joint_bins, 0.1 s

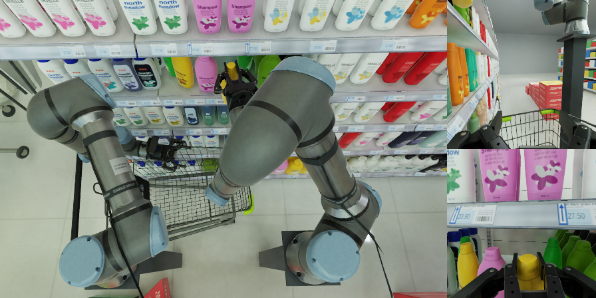R joints -36 -129 -131 80 46 0, 571 -72 211, 99 16 -1, 16 -99 0, 33. L joints -66 -168 -95 -97 36 -180, 424 114 -230, -20 -98 0, -98 20 0, 87. Camera -4 -48 948, 37 1 -93, -2 -100 -1

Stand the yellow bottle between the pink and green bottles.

127 127 132 125 125 128 0 128 128 128 128 128 128 255
